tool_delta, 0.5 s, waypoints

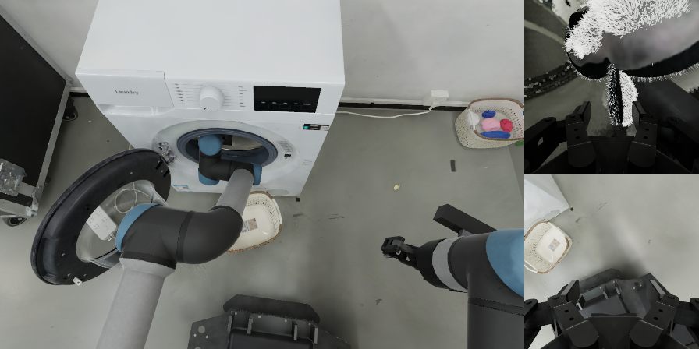R 290 596 26, 2 100 4, 85 1 -52, 78. L -196 1052 604, -10 73 68, 53 62 -58, 48. Camera 1374, 0 94 34, 100 0 0

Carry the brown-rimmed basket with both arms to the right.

R515429623502503478497 L509488389536536468501
